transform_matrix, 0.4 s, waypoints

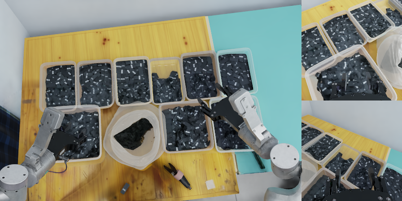R 482 -247 184, 82 42 -39, 50 -86 12, 58. L 458 146 112, 59 -42 -69, -53 -84 6, 41. Camera 241 -43 1020, 29 -4 -96, -15 -99 0
right matrix: 0.286 0.499 0.818 0.482 0.295 -0.858 0.420 -0.247 0.912 0.121 -0.392 0.184; gripper: 0.058
left matrix: 0.607 -0.534 0.588 0.458 -0.334 -0.843 -0.421 0.146 0.721 0.059 -0.691 0.112; gripper: 0.041

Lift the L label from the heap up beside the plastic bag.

right matrix: 0.285 0.500 0.818 0.482 0.296 -0.858 0.421 -0.247 0.912 0.122 -0.392 0.184; gripper: 0.057
left matrix: 0.599 -0.511 0.616 0.451 -0.359 -0.859 -0.364 0.150 0.716 -0.003 -0.698 0.107; gripper: 0.042
